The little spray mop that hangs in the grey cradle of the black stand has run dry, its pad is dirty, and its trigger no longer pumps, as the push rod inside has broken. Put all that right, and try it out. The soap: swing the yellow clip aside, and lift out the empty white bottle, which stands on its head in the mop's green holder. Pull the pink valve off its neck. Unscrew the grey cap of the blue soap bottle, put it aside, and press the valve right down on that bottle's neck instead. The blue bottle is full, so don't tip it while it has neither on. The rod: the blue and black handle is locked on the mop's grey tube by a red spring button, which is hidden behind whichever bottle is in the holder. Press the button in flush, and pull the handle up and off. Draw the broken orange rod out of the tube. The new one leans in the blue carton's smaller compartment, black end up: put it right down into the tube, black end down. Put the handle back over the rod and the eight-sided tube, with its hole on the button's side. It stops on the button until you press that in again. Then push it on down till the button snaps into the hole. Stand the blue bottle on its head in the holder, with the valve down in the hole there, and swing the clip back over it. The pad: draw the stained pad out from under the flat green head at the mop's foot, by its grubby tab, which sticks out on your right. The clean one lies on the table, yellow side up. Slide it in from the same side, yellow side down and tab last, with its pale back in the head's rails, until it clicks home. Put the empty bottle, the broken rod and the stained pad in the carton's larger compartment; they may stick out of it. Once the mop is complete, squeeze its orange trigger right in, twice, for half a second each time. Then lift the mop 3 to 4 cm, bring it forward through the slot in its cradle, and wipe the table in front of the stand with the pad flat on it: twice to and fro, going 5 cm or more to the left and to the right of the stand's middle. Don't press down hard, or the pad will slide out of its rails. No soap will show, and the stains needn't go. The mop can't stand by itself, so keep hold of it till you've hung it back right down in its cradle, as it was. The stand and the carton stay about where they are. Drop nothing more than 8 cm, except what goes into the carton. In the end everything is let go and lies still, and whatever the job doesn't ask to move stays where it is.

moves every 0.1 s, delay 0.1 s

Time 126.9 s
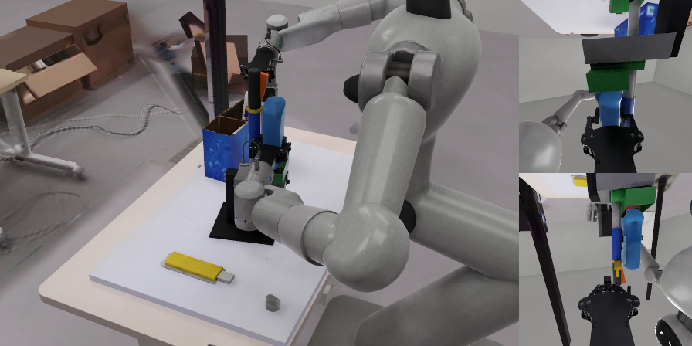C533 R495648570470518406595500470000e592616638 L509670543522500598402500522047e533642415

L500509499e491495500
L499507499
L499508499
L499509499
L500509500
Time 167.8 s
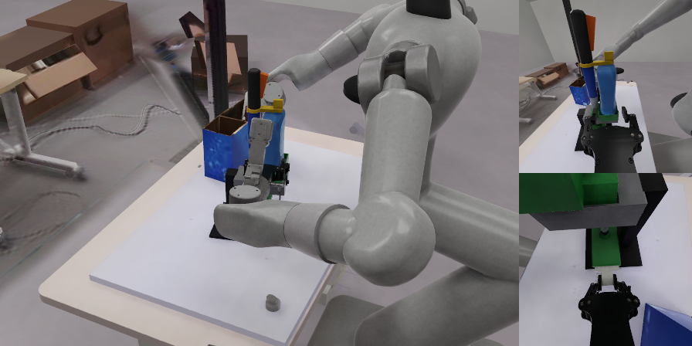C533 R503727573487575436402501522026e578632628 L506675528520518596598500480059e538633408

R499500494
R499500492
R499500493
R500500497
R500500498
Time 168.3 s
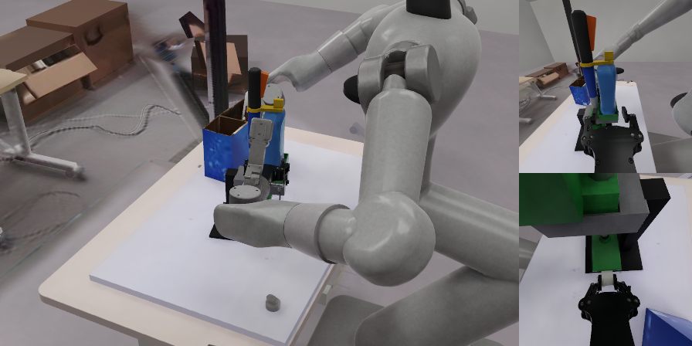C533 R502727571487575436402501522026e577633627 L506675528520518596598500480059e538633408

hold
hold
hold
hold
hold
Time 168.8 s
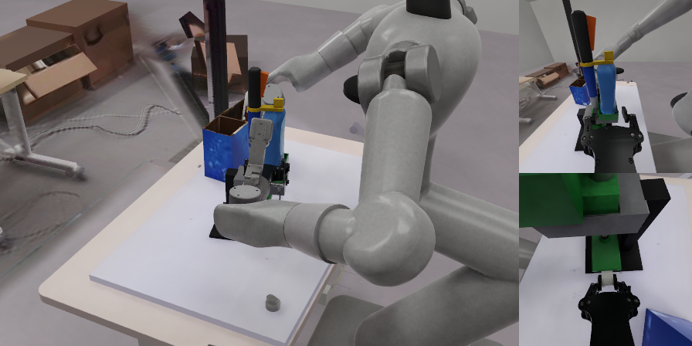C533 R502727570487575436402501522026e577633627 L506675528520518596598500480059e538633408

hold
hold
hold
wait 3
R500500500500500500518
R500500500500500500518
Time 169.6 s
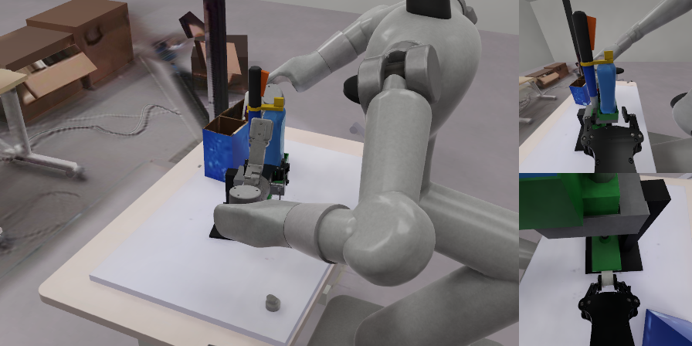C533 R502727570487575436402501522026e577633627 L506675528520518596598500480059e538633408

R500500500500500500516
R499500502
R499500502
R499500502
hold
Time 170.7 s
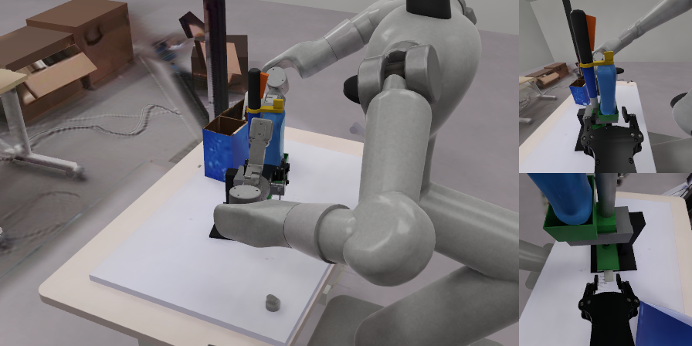C533 R504711573484570430403500522044e584627633 L506675528520518596598500480059e538633408

R502436498484501504510
R501436498483501503505e520495507
R499437498485500503509e517496505
R499439496486500503506
R498439493489500503507
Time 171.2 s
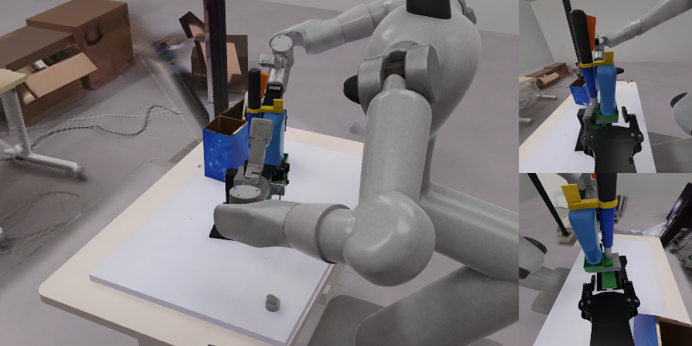C533 R504679570480546413403501523058e594622637 L506675528520518596598500480059e538633408

R497438491492500504500
R497437487490499504500
R497438484488498504500
R497443482487498504500
R497446482486498504500
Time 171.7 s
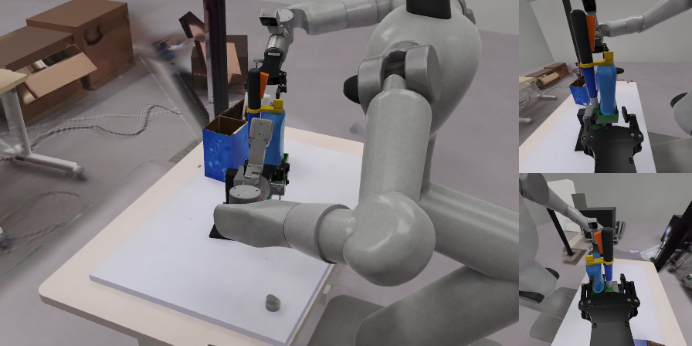C533 R503648564478525406403500522062e596619639 L506675528520518596598500480059e538633408

R498459485489498502500
R499471489492498501500
R500485494496498501500
R500495497
hold
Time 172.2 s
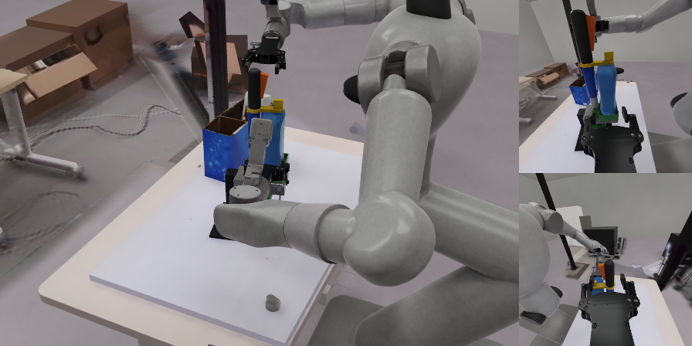C533 R502632558480510403402500520062e594619638 L506675528520518596598500480059e538633408

hold
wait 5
R498501486500501500500 L501502512
R495503473 L503504521
R498503474 L503501520501501499500
R499504478 L503500517
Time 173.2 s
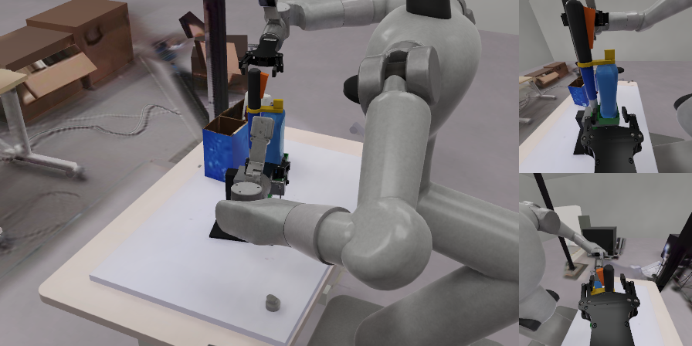C533 R500632552479510403402499521062e592620638 L507676533520518596598500479059e538637410

R498504480 L502502516
R498504481 L502502514
R500503490 L501502512
R501503496 L501502511
R501503499 L501502510
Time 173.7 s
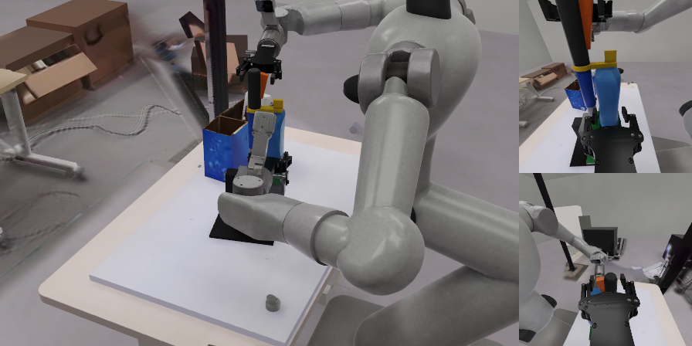C533 R499633545480510403402499520062e588621636 L508677539521518596598500478059e538642414

R500503499 L501501508
R500502499 L501501507
R500502500 L500501504
R500502500500501500482 L500501502
R500502500500501500482
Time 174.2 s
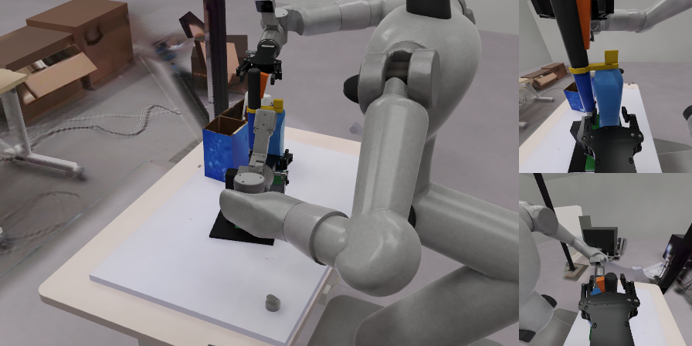C533 R499633545480510403402499520060e588621636 L509677542521518596598500478059e537645416

R501502500500501499487
R501502500
R501502500
R500502500
R500502501
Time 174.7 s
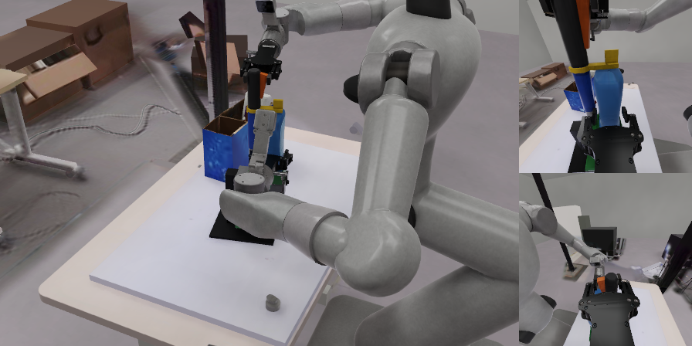C533 R499633545479510403402499521045e588621636 L509678542521517596598500478059e537645416

R498502501500500500460
R495502501500500500460
R495503501500500499467
R497503501500500499470
R498503501500500499470
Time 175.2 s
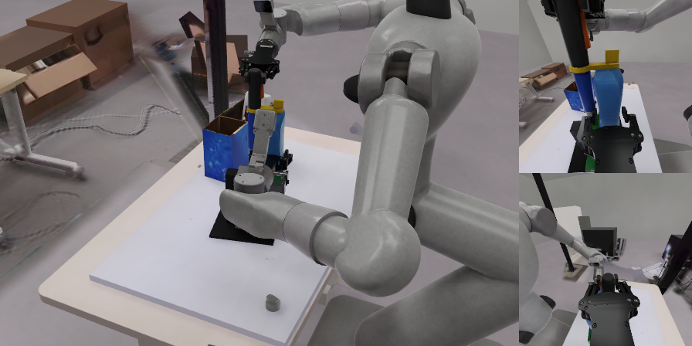C533 R497633545479510403402499521032e587621636 L509678543521517596598500479059e537645416

R499503501500500500470
R499503500
R499503500
R499503501
R499503501
R499503501
R499503501
R499503501
R499502501
R499502500
R501502500501501499526
R503502500501501499526
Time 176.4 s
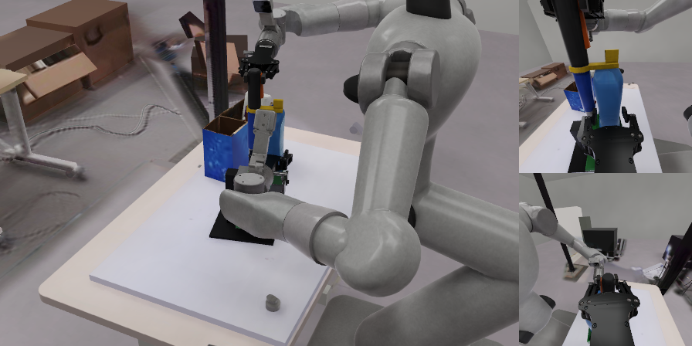C533 R497633545480509403402499521033e587622636 L509678543521518596598499479059e537645416

R505502500500500499523
R505501499500500500506
R504500499
R502500499
R501500500499500499488
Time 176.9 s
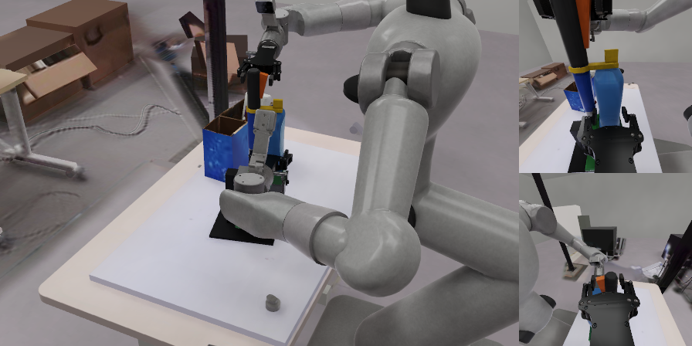C533 R498633545479511403402499521057e588621636 L509678543521518596598499479059e537645416

R501500500499500499488
R501500500500500500491
hold
hold
hold
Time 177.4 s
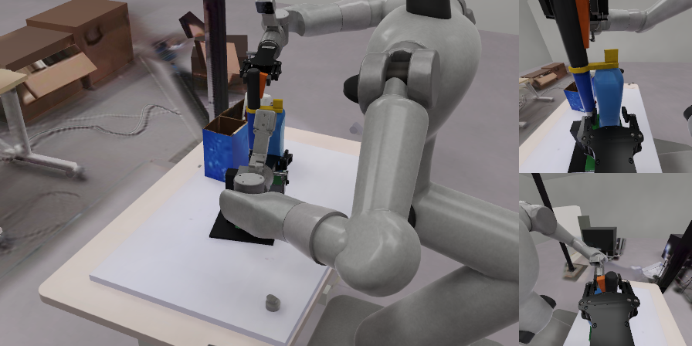C533 R498633545479510403402499521045e588621636 L509678543521518596598499479059e537645416

hold
R498500500500500500460
R495500500500500500460
R495500500500499499467
R498500500500499500469
R499500500500500500469
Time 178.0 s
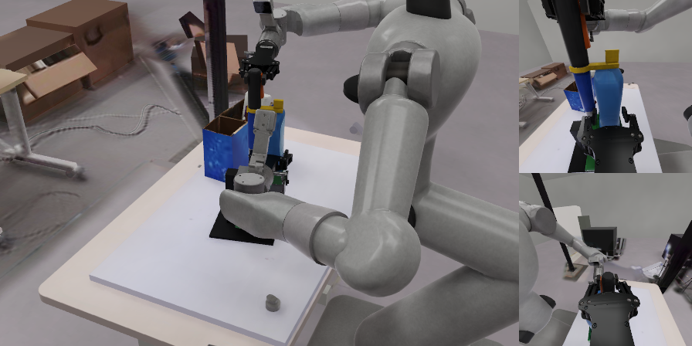C533 R497633545479510403402500521032e587621636 L509678543521518596598499479059e537645416

R499500500500500500469
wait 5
R501500500500500500526
R504500500500500500526
R505500499500500500523
R505500499500500500506
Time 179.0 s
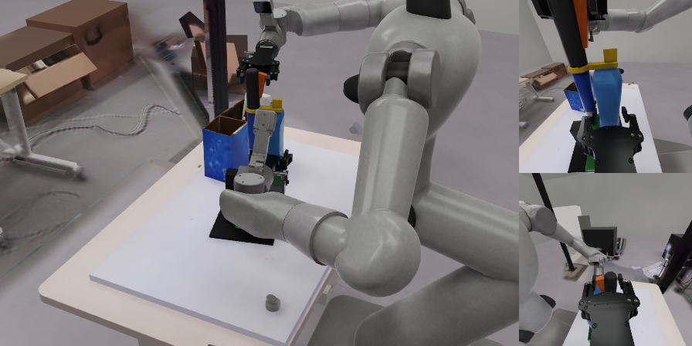C533 R498633545479510403402500521054e587621636 L509678543521518596598499479059e537645416

R504500499
R502501500
R500511499497500500500
R500521499496500500500
R502519498497499499500
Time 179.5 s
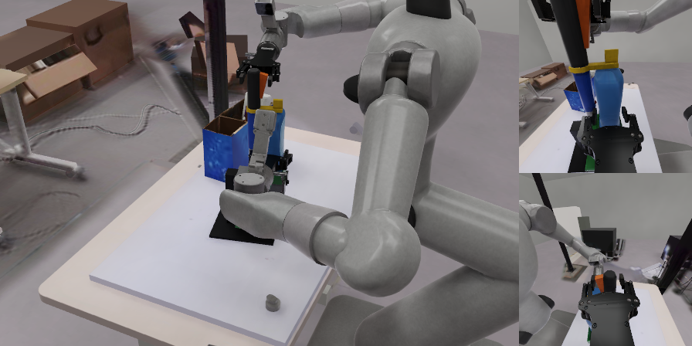C533 R498635545478508403402499522057e588622636 L509678543521518596598499479059e537645416

R501514499497499500500
R500514499497500501500
R501516498497500500500
R501512498
R500509498498499499489
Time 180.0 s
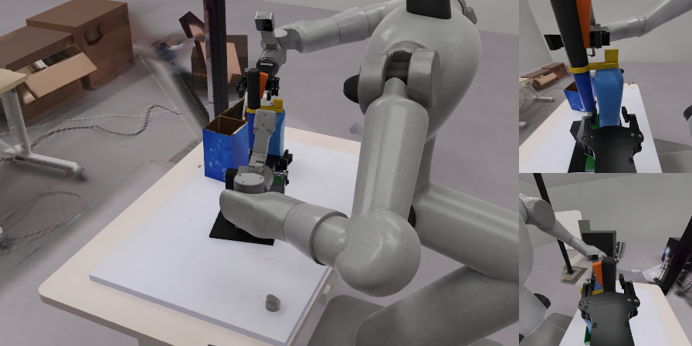C533 R497643545478504402402499522057e588627634 L509678543521518596598499479059e537645416

R500507499498499500489
R500506499497500500493
R501506499
R501507499
R500507499498499500500
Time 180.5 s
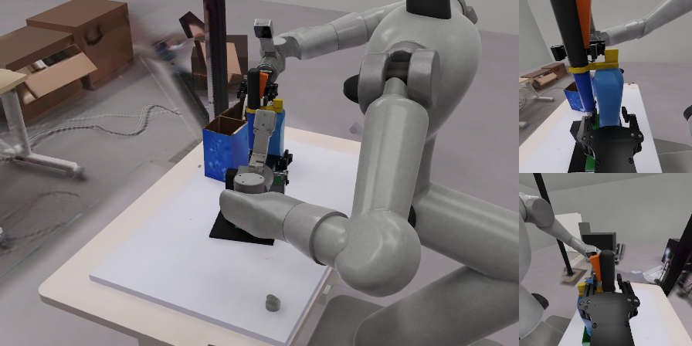C533 R497646545478501402402499522047e587629633 L509678543521518596598499479059e537645416

R501504498498499500460 L500500500500500500460
R501502498499499499460 L500500500500500500460
R502500499499500500465 L500500500500500500460
R502500499500500500473 L500500500500500500460
R502500499500499500473 L500500500500500500460
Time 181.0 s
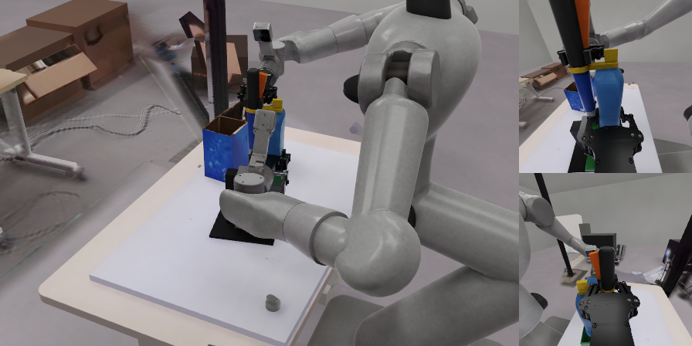C533 R496648545478500402402499522029e586630632 L509678543521518596598499479047e537645416

R502500499500499500472 L500500500500500500460
hold
hold
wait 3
R501490499 L500491500
R501480499 L500482500
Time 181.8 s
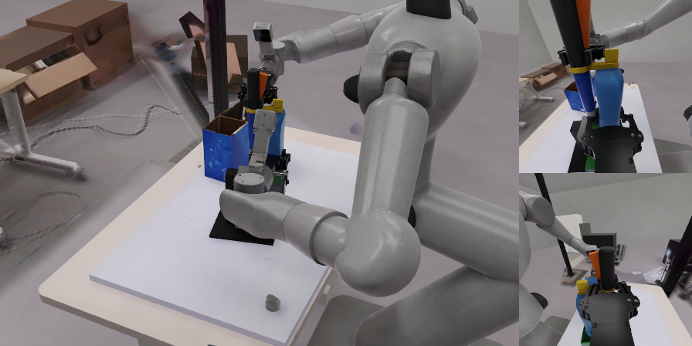C533 R497647545479500402402500521029e586630633 L509677543521518596598499479047e537645416

R500472500 L500475500
R499469501 L500475500
R513479498499503501490 L515485496501503501490
R527489495499505501490 L529494492501505501490
R529496496499504500490 L529499493500504500490
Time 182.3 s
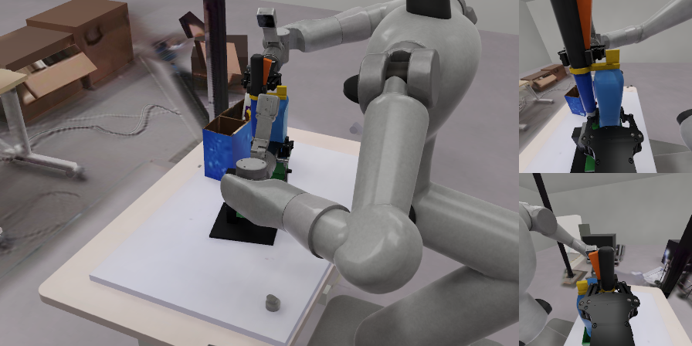C533 R500639544477501403403500523029e591626635 L512669542523517596597500477047e537640413

R529497496499506500490 L528499492500506500490
R532497495499509501490 L531499490500509500490
R529498496499507501490 L527500491500508500490e505495495
R529498496499506500490 L528500492500507500490e507495495
R532497495499508500490 L531499491500507500490
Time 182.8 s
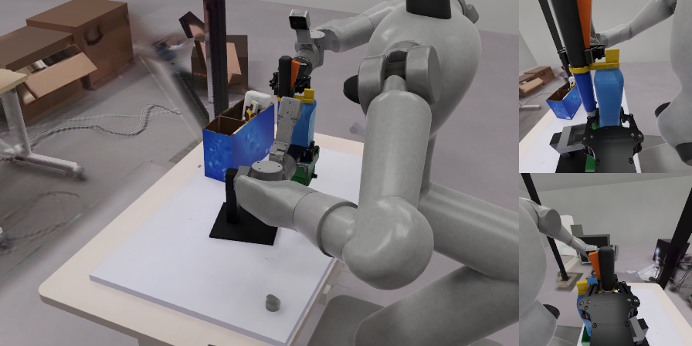C533 R515639541466500406406500534029e608622638 L526669537534517592594500466047e539635409

R529497495499506500490 L528499492500507500490
R514507486 L514508483500504500490
R502515476 L504517475
R500513476e490522494 L500518476
R500513475e490524493 L500517476
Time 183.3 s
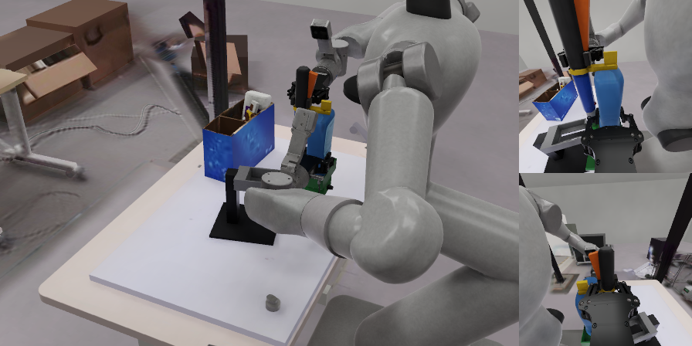C533 R523643534460501409409499540029e614621638 L534673529540517590591501459047e540630406

R498516473 L499519473
R500512476 L500517477
R499511478 L499516479
R498511480 L499514480e506499498
R499510481 L498513482e506500499
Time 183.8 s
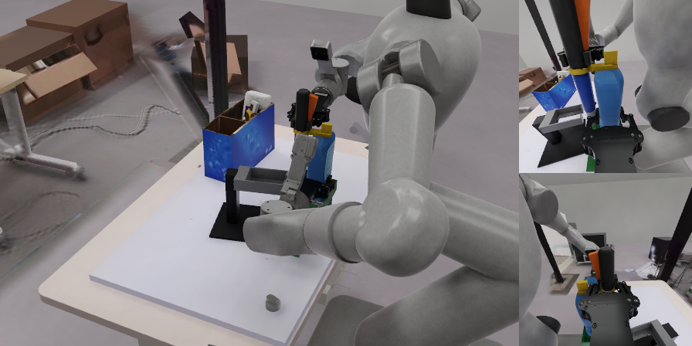C533 R522651523459501409409499541029e609631635 L533681518541517590591500459047e541626404

R498507485 L498510487
R498506488 L498508489
R498504490 L499507491
R498501493 L500504494
R498500494 L500503496
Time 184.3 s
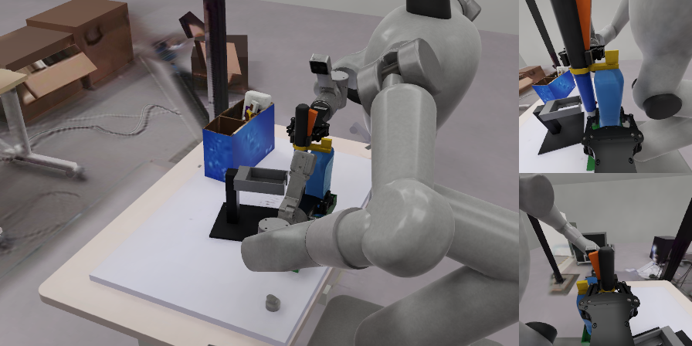C533 R521656517460500409409500540029e605637632 L532686512540518590591500459047e543626404

R498501495 L500503496
R499501495 L499503495
R499500495 L499503495
R498501495 L499503495
R498501495 L499503496
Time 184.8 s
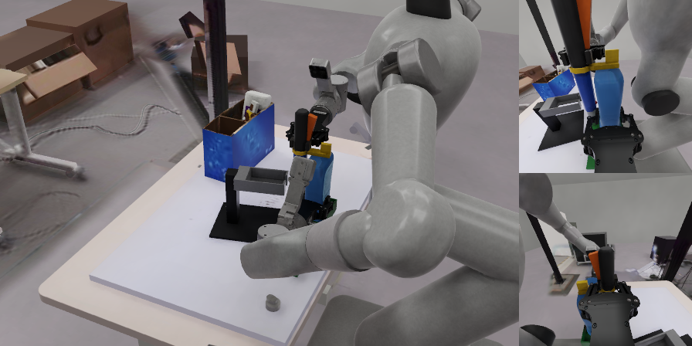C533 R521658514460500408408500540029e603639631 L532688510540518590591500459047e543627404

R498500497 L500501498
hold
hold
hold
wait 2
R502499510 L502500510
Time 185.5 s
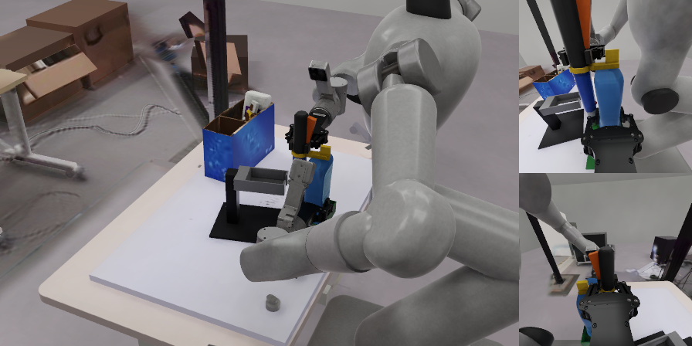C533 R520658513460500408408500540029e603639630 L532688509540518590591500459046e544628404

R504500520 L504501520
R505500531 L506500530
R505499536 L506499535
R506500538 L507499537
R503500527 L504499526
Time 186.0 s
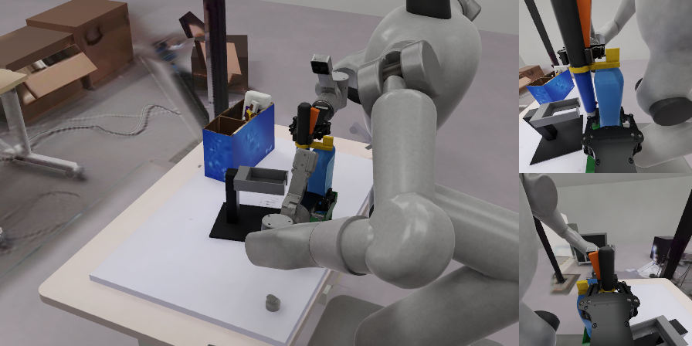C533 R524658525460499408408501540029e609633634 L535689521541518590591500459046e545635407

R503500528 L504499527
R505499534 L505499533
R506499539 L506498538
R503500528 L504498526
R503500527 L504499526e506520516
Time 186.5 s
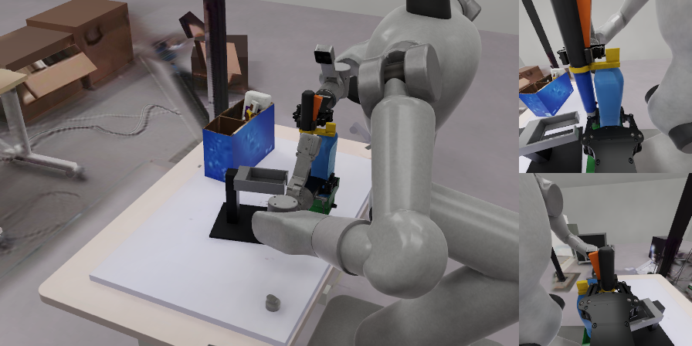C533 R527658540460499408408501540029e617625636 L538689536541518590591500459046e547646414

R504500529 L505500528e506521519
R504500529 L504499528
R503500524 L503499522
R502500520 L502499518
R501500512 L501499511
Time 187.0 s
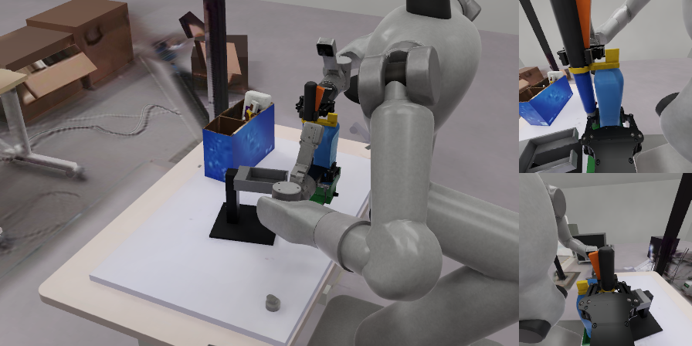C533 R529658552460499408408500540029e621620637 L540689547541517590591500459046e549654422

R500500510 L501500509
R501500510 L501501509
R501500511 L501500510
R501500509 L501500508
R500500508 L500500507
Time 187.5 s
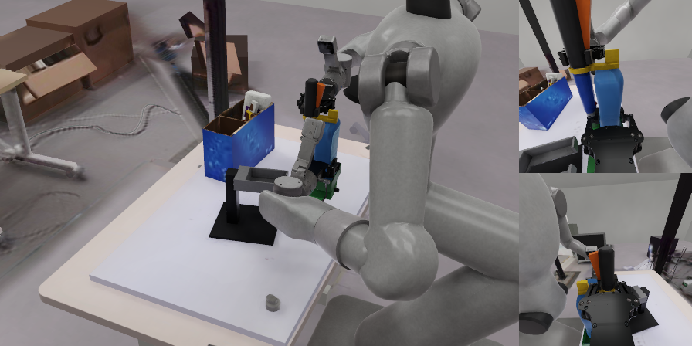C533 R530658556460499408408500540029e623618637 L541688552541517590591500459046e549657425

R500499508 L500500507
R500499509 L500500508
R500500508 L501500507
R500500505 L500500504
R500500503
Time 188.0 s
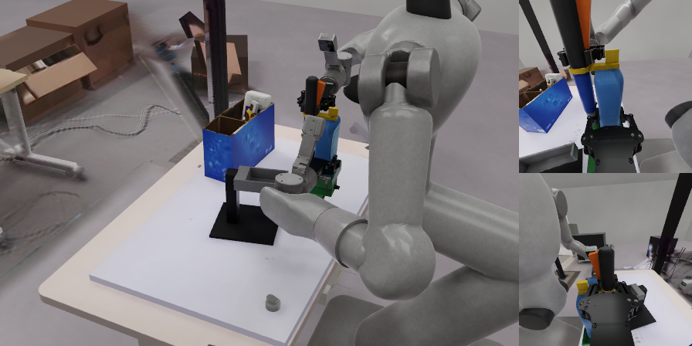C533 R531658559460499408408500540029e623617637 L542688555541517590591500459046e549658426

R499499502
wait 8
R498501489 L498501488
R496501478 L496501477
R495500467 L494501467
R495500462 L494500464
R495499460 L494500462
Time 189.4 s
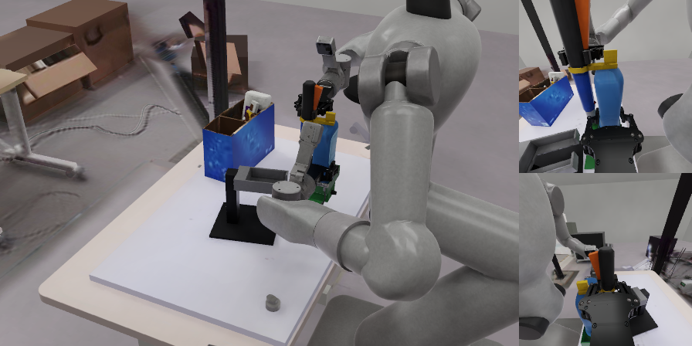C533 R528658551459500409409499541029e621620637 L539688546540517590591500459046e549653421

R498499471 L497500474
R498499471 L497501474
R495500466 L495500468
R496499460 L494502461
R498499471 L496502472e504485489
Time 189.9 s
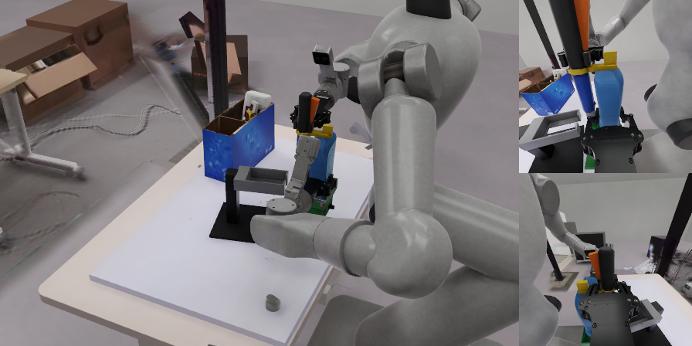C533 R524659536459500409409499541029e615627636 L536688531540516590591500459046e548643412

R498499471 L497502473e504486490
R495500466 L495500468
R496499460e484527487 L494502462
R498498471e490520489 L496502473
R498498475 L497502476
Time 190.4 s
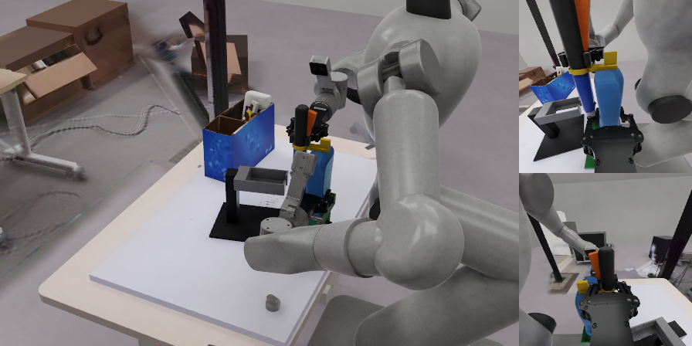C533 R521659521459500409409499541029e607636632 L533688516540517590591500459046e548635407

R497499473 L496500474
R501499491 L500501493
R506499514 L505501516
R507500530 L507499532
R507499535 L507498536
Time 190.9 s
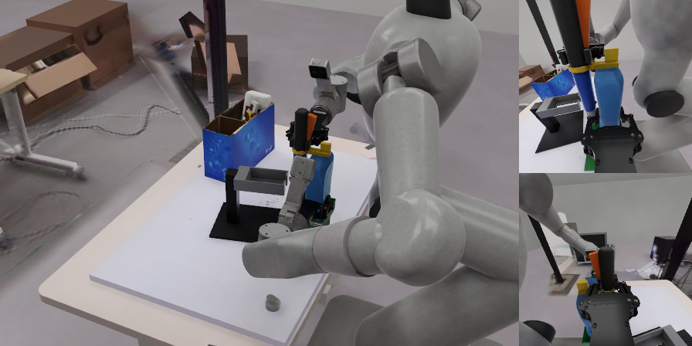C533 R522659519460500408408500540029e606638631 L533689514540518590591500459046e548633406

R507499537 L507498537
R505499525 L505498526
R505500525 L505498526
R507500531 L506499532
R507500537 L507498537
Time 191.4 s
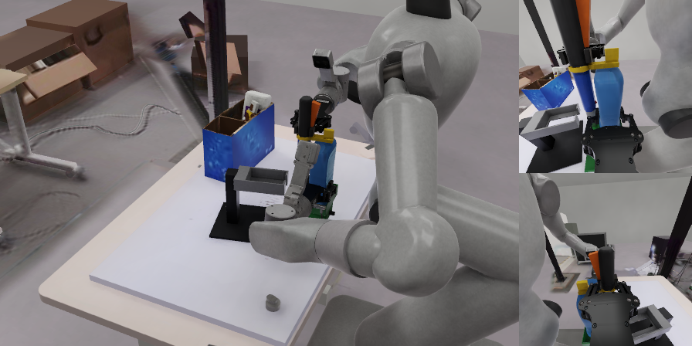C533 R525659534460499408408500540029e615629635 L536689529540518590591500459046e549643412

R504499526 L504498526
R504500526 L504498526
R506500531 L506499532
R507500537 L507498537
R504500526 L505498526
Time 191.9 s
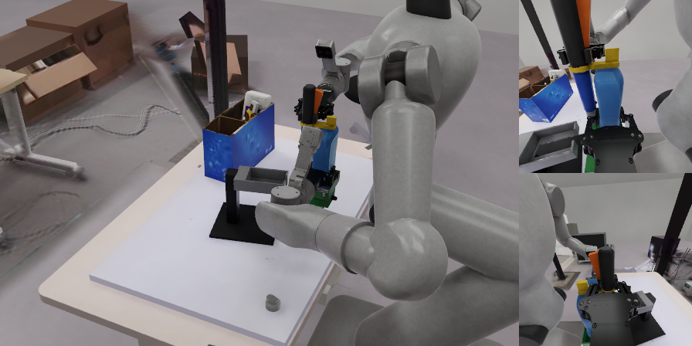C533 R529658549460499408408500540029e621622637 L540689545540518590591500459046e550653420

R503500522 L504498522
R505500524 L504500524
R501500506 L500499506e505505506
R496501483 L496499483e506493491
R495500467e495517496 L494500468
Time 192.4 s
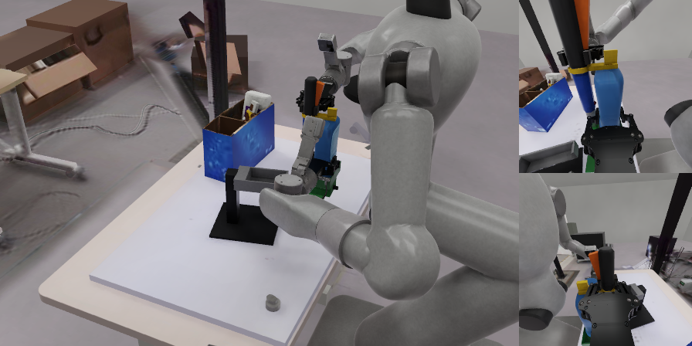C533 R530658557459500409409500541029e624618637 L541688552540517590591500459046e551658426

R495499462e494520495 L494500464
R495499461 L494501462
R497499472 L496501473
R497499472 L496501473
R495500466 L495500468
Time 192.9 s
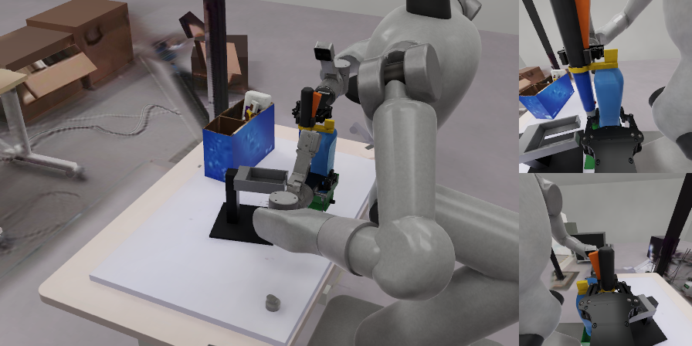C533 R526658542459500409409499541029e619626635 L537688537540517590591500459046e551649416

R496499460 L494502462
R498499471 L497502473
R498499471 L497502473
R495500466 L495500467
R495499460 L494502461
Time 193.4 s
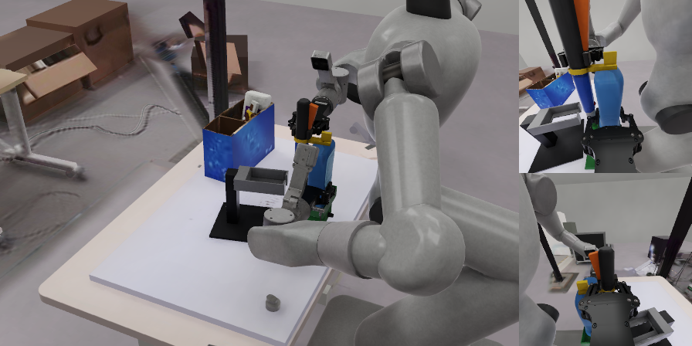C533 R523659528459500409409499541029e613634632 L534688522540516590591500459046e551640409

R497498471 L496502473
R498498474 L497502477
R497499473e490519487 L496500474
R500484483e496510493 L498488484
R501470497 L500475499
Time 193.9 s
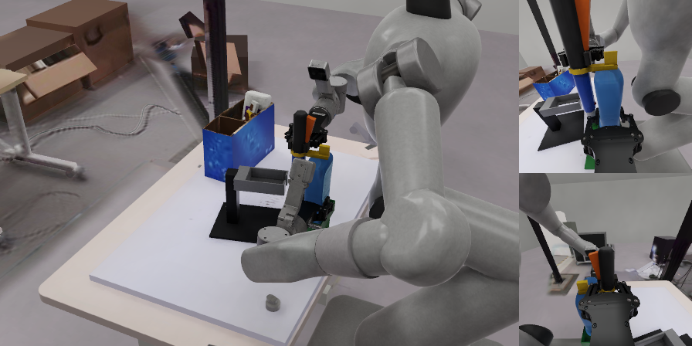C533 R520658514460500409409500540029e607642628 L532688509540517590591500459046e549631405

R503469515 L503473517e490484495
R504475526 L505479527e493498500
R504483525 L505485525
R503482526 L504484526
R503482527 L504484528
